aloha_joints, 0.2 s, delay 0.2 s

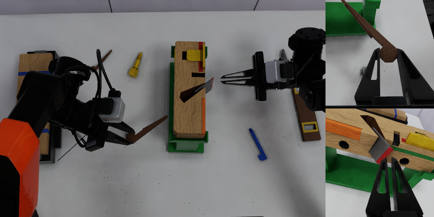R joints 10 118 -71 -15 77 -52, 382 -87 151, -2 99 -11, 96 5 27, 6. L joints -15 108 -87 66 -53 83, 260 128 133, -22 -76 -61, -97 16 16, 21. Camera 75 57 913, 30 0 -95, -2 -100 0
[-0.255, 1.888, -1.516, 1.158, -0.920, 1.445, 0.23, 0.183, 2.055, -1.238, -0.262, 1.351, -0.902, 0.06]

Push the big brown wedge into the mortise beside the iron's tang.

[-0.255, 1.888, -1.516, 1.158, -0.920, 1.445, 0.00, 0.193, 2.119, -1.292, -0.237, 1.386, -0.949, 0.05]
